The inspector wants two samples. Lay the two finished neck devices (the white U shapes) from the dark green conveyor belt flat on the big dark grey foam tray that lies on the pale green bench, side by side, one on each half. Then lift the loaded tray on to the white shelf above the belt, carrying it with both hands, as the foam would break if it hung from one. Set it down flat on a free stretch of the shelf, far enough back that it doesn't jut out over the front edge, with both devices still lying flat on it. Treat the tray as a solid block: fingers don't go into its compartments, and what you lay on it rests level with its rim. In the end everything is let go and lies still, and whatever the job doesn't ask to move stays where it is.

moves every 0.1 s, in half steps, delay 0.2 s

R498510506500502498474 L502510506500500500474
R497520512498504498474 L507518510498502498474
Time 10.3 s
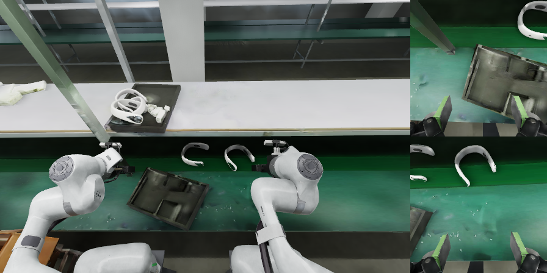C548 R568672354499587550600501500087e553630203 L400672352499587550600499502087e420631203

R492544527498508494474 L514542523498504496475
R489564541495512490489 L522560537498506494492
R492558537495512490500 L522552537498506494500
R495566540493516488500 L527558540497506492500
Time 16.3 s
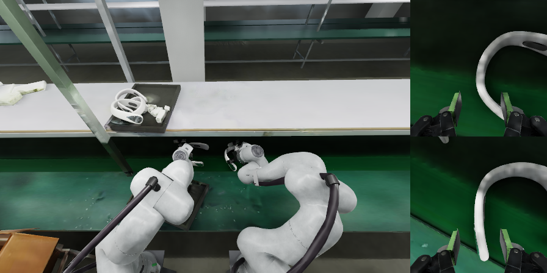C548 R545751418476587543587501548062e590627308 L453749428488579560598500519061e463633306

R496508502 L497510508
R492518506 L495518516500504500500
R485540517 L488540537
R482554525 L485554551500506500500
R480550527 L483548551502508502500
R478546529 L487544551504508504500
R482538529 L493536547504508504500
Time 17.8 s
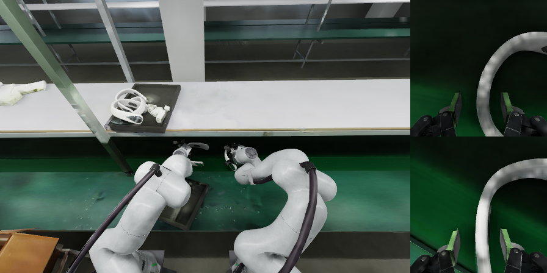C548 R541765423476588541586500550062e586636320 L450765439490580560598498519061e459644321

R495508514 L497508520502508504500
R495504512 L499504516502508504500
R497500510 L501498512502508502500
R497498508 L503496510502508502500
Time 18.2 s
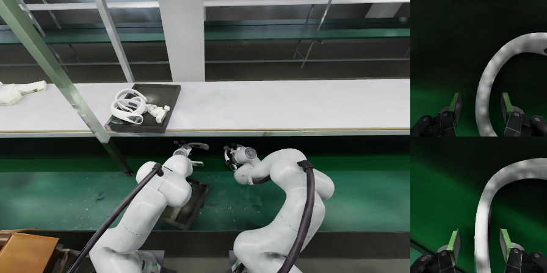C548 R540767424476588541586500550062e585637322 L450766441489579560598499519061e459646322

R499496508 L503494508502508502500
R499496508 L503492508502508504500
R498496506 L500492506502506502500
R498496504 L502492502
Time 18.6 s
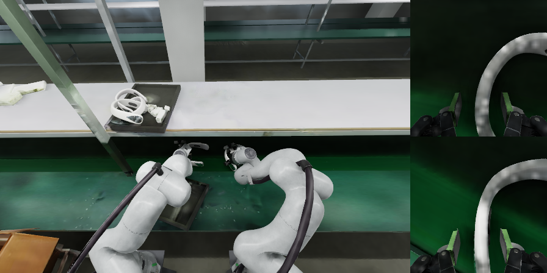C548 R540767425476587542587500550062e585638323 L450767442490579560598499518061e458647323

L502494500
R502496500 L502494498
R504496498 L502494496
R504496498 L502494496
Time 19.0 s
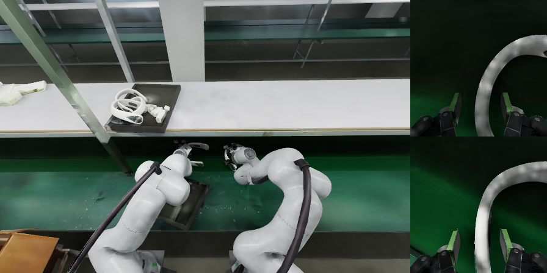C548 R539767425476587543587501549062e584638323 L450767443490578561599500516061e457647324

R504496496 L502496494
R502496496 L500498494
R502496496 L498500494
R502496496 L497502492
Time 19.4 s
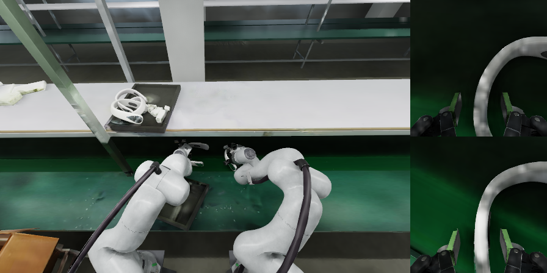C548 R539767426476587543587501549062e584638323 L451766443491578562599500516061e457647324

R502498496 L497502492
R502498496 L498502494
R502498496 L498500494
R502498496
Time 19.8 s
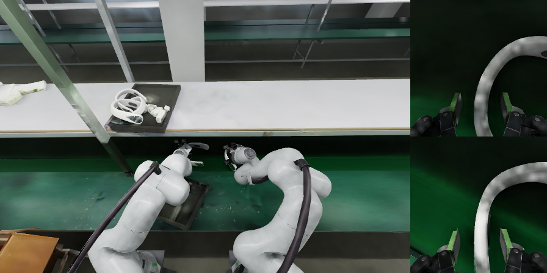C548 R540767426476587543587500549062e584638323 L450766443491578561599500516061e457647324

R500500496
R500500494
R500502494
R500500496
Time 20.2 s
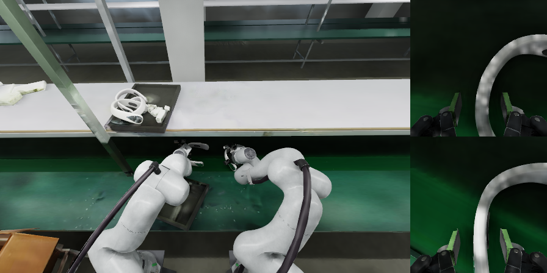C548 R540767426476587543587500549062e584637323 L450766442491579561599500516061e457646324

hold
hold
hold
hold
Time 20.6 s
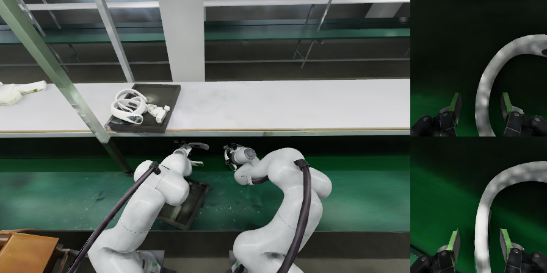C548 R540767425476587543587500549062e584637323 L450766442491579561599500516061e457646324

hold
R500502500498500500460 L500502502500500500460
R500502500498500500460 L500502502500500500460
R500502500498500500460 L500502502500500500460
R500502500498500500460 L500502502500500500460
R500500500498500500471 L500500502500500500474
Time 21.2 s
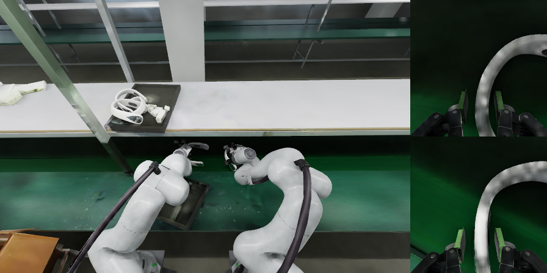C548 R540767425476587543587500549038e584637323 L450766442491579561599500516034e457646324

R498500500500500500479 L500500502500500500477
R496500502500498500482 L500500502500500500477
R496500502500498500482 L500500502500500500477
R496500502500498500482
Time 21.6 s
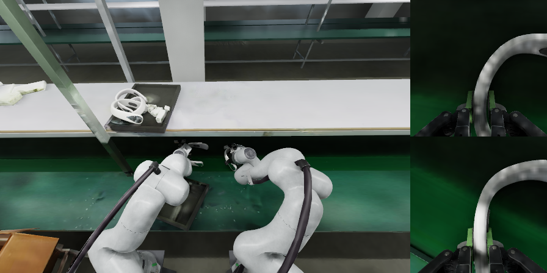C548 R540767425476587543588500548019e584637323 L450766442491579561599500516022e457646324

hold
hold
hold
hold
R500492502 L500492502
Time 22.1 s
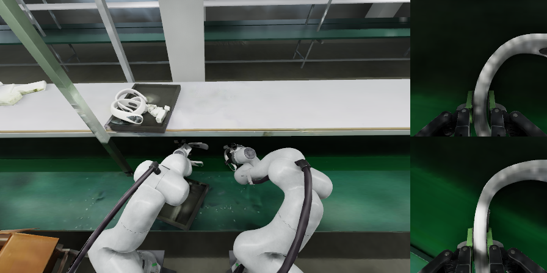C548 R540767425476588542587500548019e584637323 L450766442491579561599500516022e457646324

R500484502 L500482502
R489464489502498500490 L496456496502508500490
R480448475500494500490 L492430493504516500490
R467440454500490500490 L487412483506524500490
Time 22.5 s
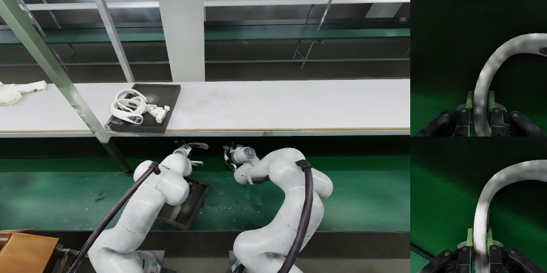C548 R539766425476587542587500549019e584636322 L450766442491579561599500515022e455645324

R460436438500488498490 L480400473510530499490
R466444434500488498490 L480404467510530497490
R465448428500488496490 L479404461510530497490
R463448428500488496490 L479408459510532499490
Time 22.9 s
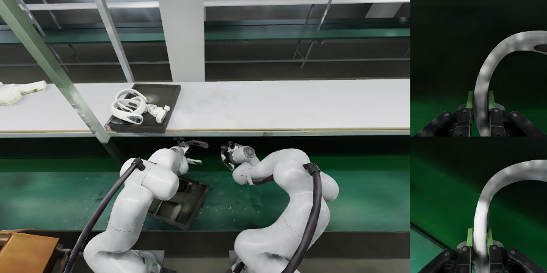C548 R532759420472587541584501554019e586633318 L449757442499578563600500503021e444637324

R466452434500490496490 L483416461510530499490
R464450432500488496490 L481420459510530499490
R464448432502488496490 L481424457510532499490
R466450438502488496490 L479430459510528499490
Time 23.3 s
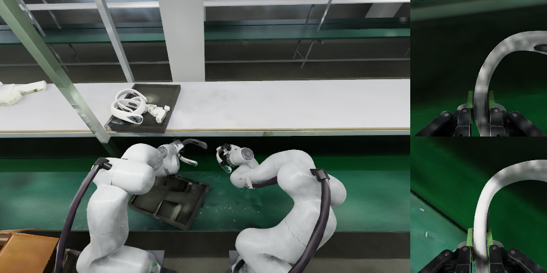C548 R524752411468587539579502561019e586627311 L446744439511576565599499485021e425627321

R466450438502490496490 L471442452508528499490
R466450438502490496490 L464454446506530500490
R468452444502490496490 L464466446502528498490
R466450442504490496490 L456478441500526498490
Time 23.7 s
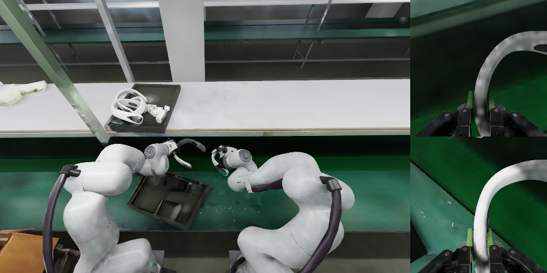C548 R516746401465586536574502567019e586622305 L442735434522573565594501467021e408621315

R464450444504490496490 L452484439498528498490
R467454448504490496490 L458490445500526496490
R464460446504490496490 L461490448500528494490
R461464446504490498490 L463490454501530490490
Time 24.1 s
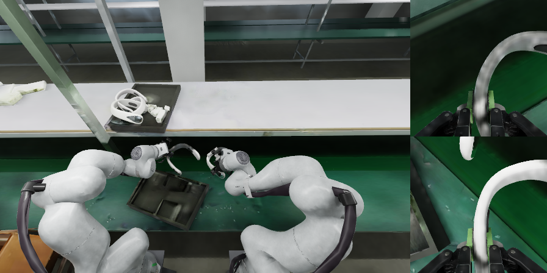C548 R509739391462586533568502573019e587618297 L434733424530575558587504451021e390619306

R459468451504490498490 L469486460503530488490
R455476449504490498490 L470480466505528486490
R451482447504490498490 L472476468505528484490
R446486445504490500490 L474472466505528484490
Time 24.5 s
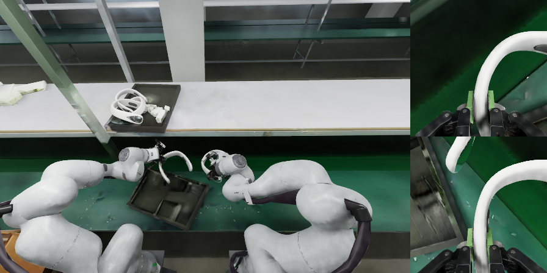C548 R501735380460587530562501578019e587615291 L425735413535579549577505437021e373622295

R462488468504494500490 L489468485505520484490
R460490468504496500490 L489466485507520484490
R456488467504496500490 L487468479505522484490
R445486457504494502490 L478468471505526486490
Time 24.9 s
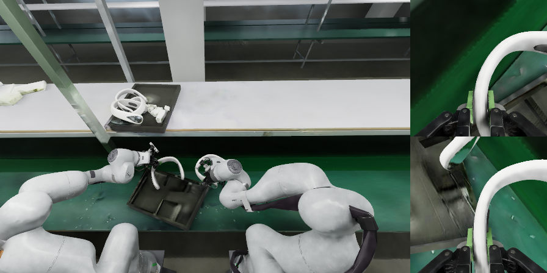C548 R494734369459587526555501583018e586614288 L417736405542580542567503426021e359630284

R456488473 L483466485505518486490
R452488471504498502490 L479464485507516486490
R448486469506498504490 L477464481505520486490
R437484460506494504490 L470464474505524488490
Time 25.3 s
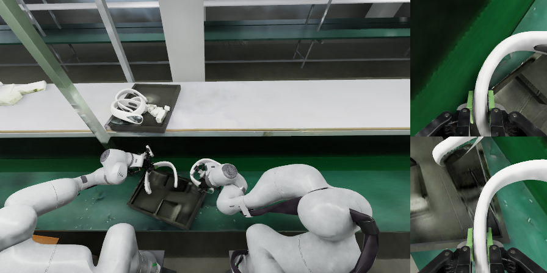C548 R487734360458588523549501587018e584613287 L412737398548581533556501417021e352636276

R448486473506498504490 L479462489505516488490
R446486471506496504490 L480466495507514486490
R442486468506496506490e462488500 L484472495507514486490
R431484458504494506490 L483476491505516488490
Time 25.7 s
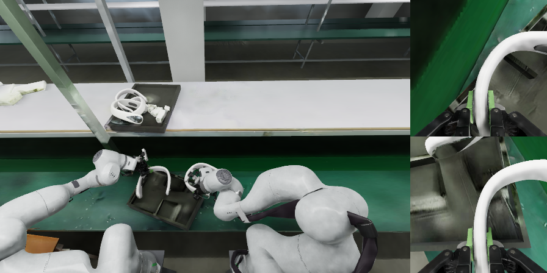C548 R480735351458588520544501590018e581611287 L406737391551582526545500411021e347640268

R440484472504496506490 L490472501505510486490
R434482468504494506490 L497472510505506486490
R430482464506492506490 L505474518507502486490
R421482455506490506490 L507476520507500488490
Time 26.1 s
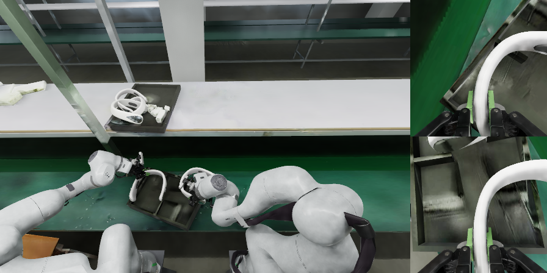C548 R474735343457589517540501592018e578610287 L402738386553583520536499407021e345643264

R434484468506494506490 L509476521505498488490
R432490466506494508490 L507476522505496488490
R428494465506494508490 L508476524505496488490
R432494470505494508490 L508476526505496488490
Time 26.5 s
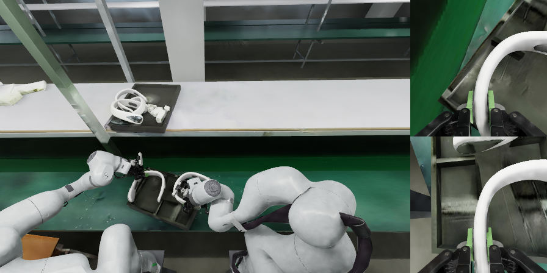C548 R467735334457589514534501594018e574609287 L402739385554582518533499406021e345644263

R441498480504496506490 L508474526505496488490
R447500491505498508490 L508474526505494488490
R458494507505502508490 L510476523505496488490
R465490518503506508490 L511480517503496490490
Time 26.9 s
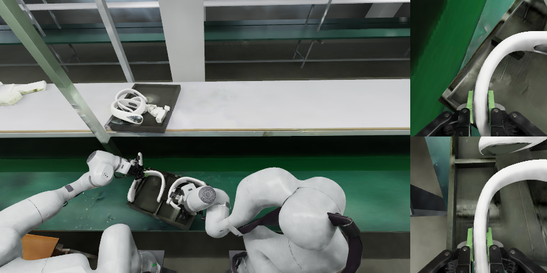C548 R462737326456589512528500596018e567608287 L401738385554582519534499406021e344645263

R469486522503508508490 L513486511503498492490
R469480524503508510490 L510490505
R467478524503506512490 L506508502
R467478524503506510490 L502522500
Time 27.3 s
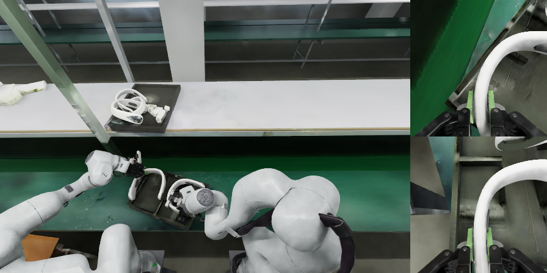C548 R461739325457590512527500596018e563607287 L402736388558579522535500406021e343648263

R473494522503506508490 L500534500
R481510515502504504490 L500542500
R489518509 L498538500
R496524506 L498532500
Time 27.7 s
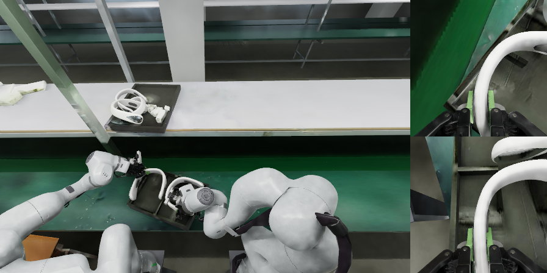C548 R458737327453587514529501596018e561607287 L403737388559578521535499406021e342649263

R498522506 L496528502
R500520506 L494526502
R500516504 L494524502
R502518504 L494520502
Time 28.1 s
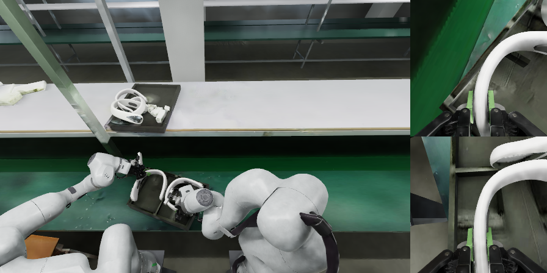C548 R457740327453587514531501595018e554606288 L403740388559578521535499406021e342650265

R502520502 L494516502
R504520502 L492514503
R506516500 L492514503
R508512497 L492514501
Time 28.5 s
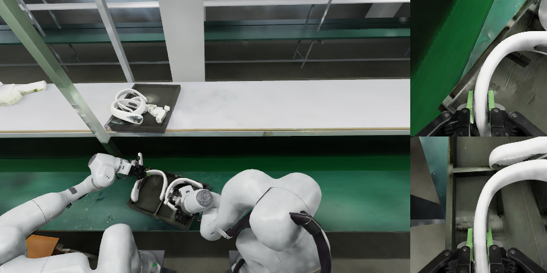C548 R456742328453587515531501595018e550607288 L404742388560577521535499406021e342650265

R510508497 L494510498
R510508497 L494508498
R510508497 L494506498
R510508497 L494506498
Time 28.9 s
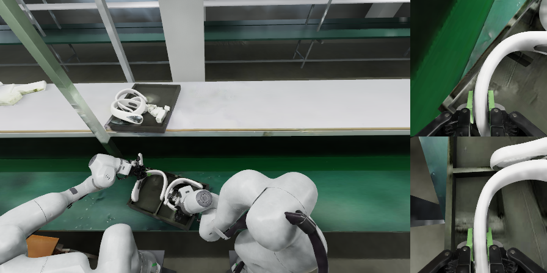C548 R455743328453587515531501595018e548607288 L404743388560577522535499406021e342650266

R510508497 L492504499
R510508495 L494504498
R508508494 L494504496
R506506494 L494504496
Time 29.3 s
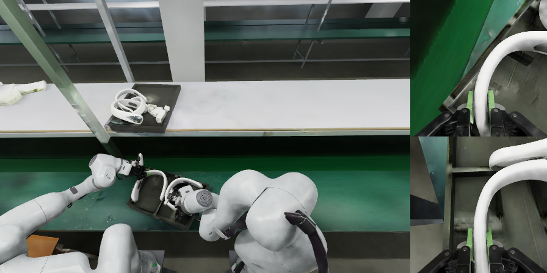C548 R456743329453587515530500595018e548607288 L404743388559578522534500406021e342650266

R504504496 L496504496
L498504496
L500502496
L500502496
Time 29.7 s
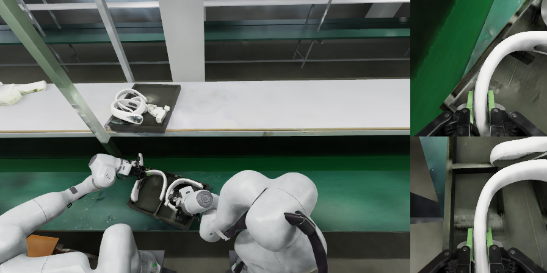C548 R457744328454587515530500595018e548607288 L403743389558578522535501406021e342650266

L500502496
L500502496
L502502496
L502500496
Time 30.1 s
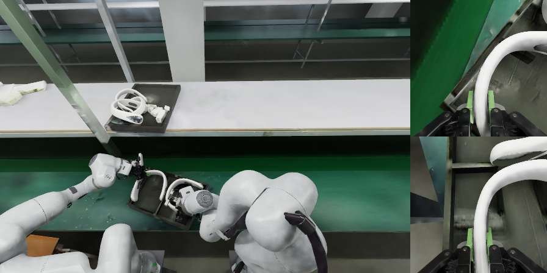C548 R457744328454587515530500595018e548607288 L403743388558579522535500406021e342649266

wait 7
R500500500500500500540 L502500496498500500540
R500500500500500500540 L502500496498500500540
R500500500500500500540 L502500498498500498540
R500500500500500500534 L500498500500500498529
R502502498500500498521 L500496502500498498516
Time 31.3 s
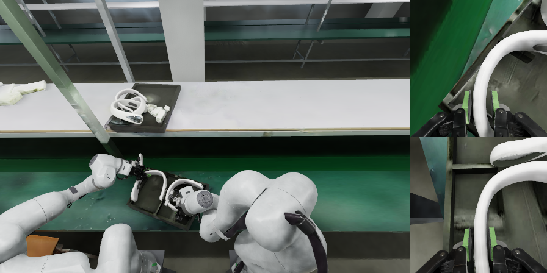C548 R457744328453587515530500596034e548607288 L403744388557579521535500406038e342649266

R502502498500500498508 L500494504
L500494504
L502494504
L502494504
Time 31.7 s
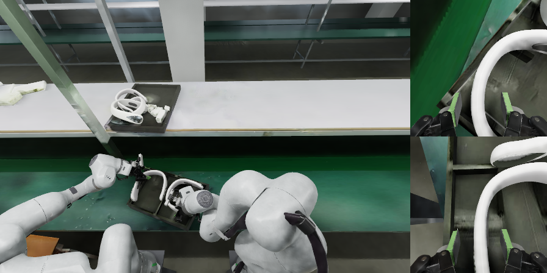C548 R456744328453587515530500596062e548607288 L403744388557579521535500406060e342649266

L502494504
L502494504
R504502502 L502496504
R504502504 L500496502
R504492504 L498492502
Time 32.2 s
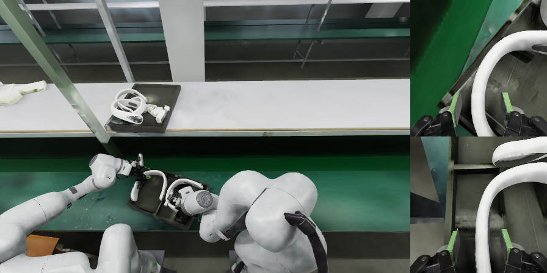C548 R456744328453587515529500596062e548607288 L403744388557579521535500407060e342649266

R504484500 L496486500
R508462497 L492470499
R512442497 L490456495
R518418501498502504500 L485438491
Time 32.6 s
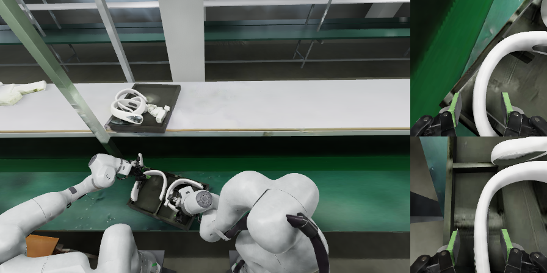C548 R457743328455588515529499596062e550606287 L402742388557579522536500407060e343648265

R520392505499504508500 L481428489
R533384520503510508517 L471430486502502500518
R546386531506514508517 L463434482504504502518
R535410522507510510517e663540484 L471458484504504502517
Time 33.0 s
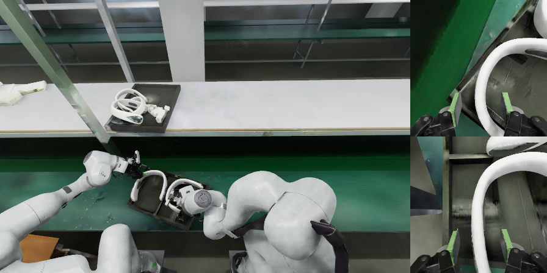C548 R462739328461591517532496595062e561606284 L400733387557579522536501407061e344647261

R546436525508514505505e627536476 L465472480508508503500
R552454531510518501500 L460482476512510505500
R557464538512520497500 L460486472516512505500
R563464546516522495500 L450490467518514507500
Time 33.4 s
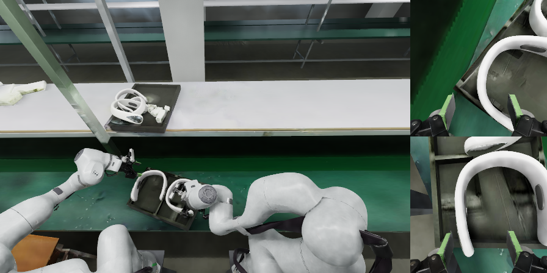C548 R471730333465591523539492592079e579609280 L394726385555580524536504407078e345645254

R567466552518522493500 L443492462523514511500
R567464552518524493500 L441494462525516510500
R570464554520524493500e562522464 L439496462527516512500
R570462556520524495500e560524466 L440496464527516512500
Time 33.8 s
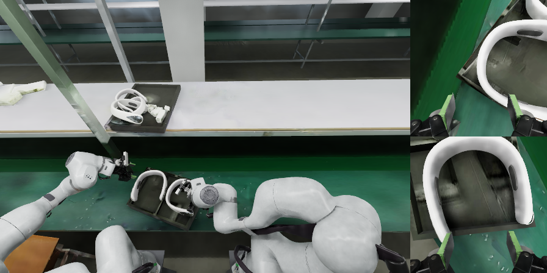C548 R482730340476592531548483586079e583609275 L386725381552581528531512406078e347645246

R568462556520524495500 L446494467529516512500
R568462558520524495500 L454498473529518510500
R570464560522524493500 L460502476529520508500
R564464558522522495500 L469504484524520506500
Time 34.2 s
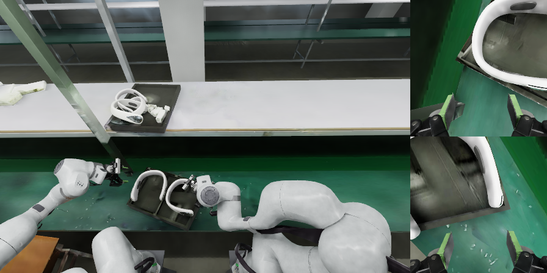C548 R494730347490591540557473578079e585610271 L376726374548582532525523406078e350645237

R555478551522516493500 L479524491522524505500
R547490543522510493500e508504494 L490542497518528505500
R525516520518498493500e489496511 L504564504514534503500
R504542500516488493500 L517578513512536501500
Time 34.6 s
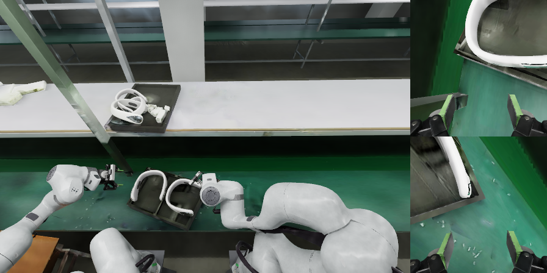C548 R505730354501588547562462569079e585609268 L370727371546581535516531406078e350648232

R485560483510480493500 L521582521510538499500
R468572474506476496500 L520580529508536499500
R465558480504478498500 L514562529508530499500
R461556482504478498500 L512560525506528500500
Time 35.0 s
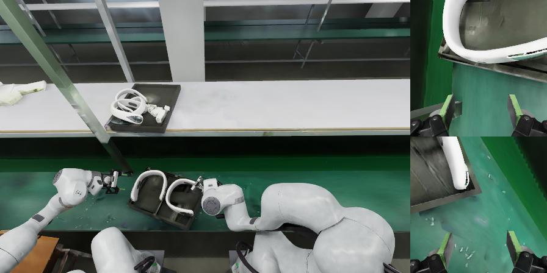C548 R508736352504585553556454569079e581608269 L372738369550581530501534406078e347652234

R459550485504476500500 L509560521506528502500
R459546489506478500500 L509560517506526502500
R464528498504484502500 L507546516506520500500
R464522504504486502500e442498530 L509542515506518498500
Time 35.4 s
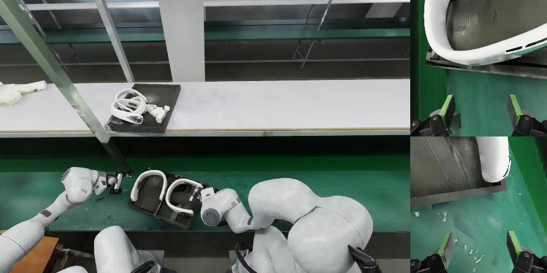C548 R506747346502585553546452574079e569605274 L374747371552582524490534407078e343655241

R462514508504486504500 L507538516506518498500
R462512508504486506500 L507538514506518500500
R464510508504488506500 L507536516504516500500
R468508508502490506500 L509532513504514500500
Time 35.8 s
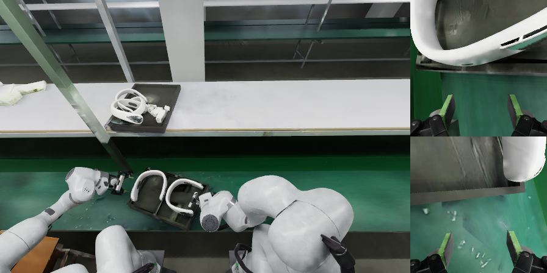C548 R504753343501584554540450577079e560604278 L375751372553582521484534407078e341657245

R469504510502490506500 L509528513504514498500
R469502512502490506500 L507528512506514498500
R469502512502490506500 L507530512506514498500
R469502510502492506500 L507530512506512498500
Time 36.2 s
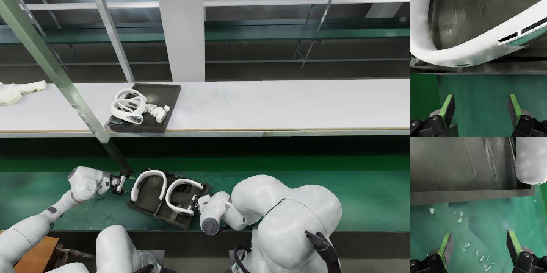C548 R503756341500584554537450578079e554604279 L375754372553582519480534408078e341658247

R471500510502494506500 L509528511504510498500
R473494514503494508500 L509522511504510498500
R473490516503494508500 L507520512504510498500
R473488516503496508500 L505518512504508498500
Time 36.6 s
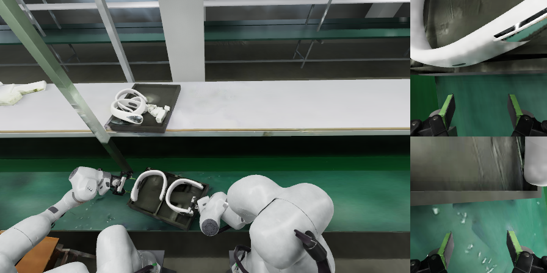C548 R502758341500584554534449579079e550604279 L376756372554582518479534409078e340659248

R473486516503496508500 L505518512506508498500
R475486516503496510500 L507518510506508498500
R479488513503496508500 L507514510504506498500
R487492509 L506510508
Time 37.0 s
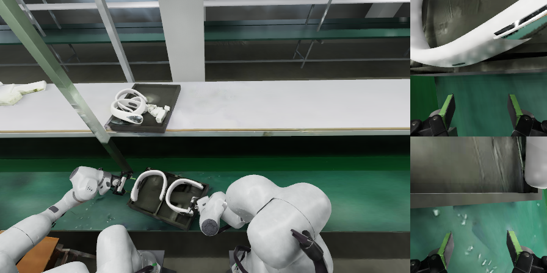C548 R501757341498584555534449579079e549605280 L375756372554582518477535409078e340660249

R492496503 L504504506
R496498498
hold
L496498496
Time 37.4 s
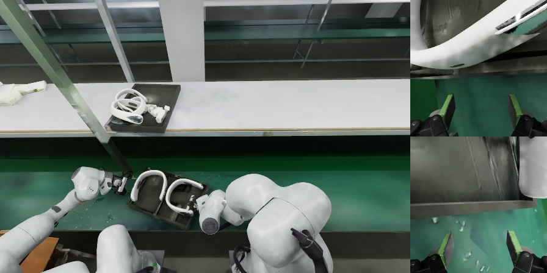C548 R499756343495583555534449579079e549605280 L377758374556581518476537410078e338664249

L496498496
L496498496
L498498496
L498498496
L498498496
L498498496
L498498496
L498498494
L498498494
L498500494
L500500494
L502500496
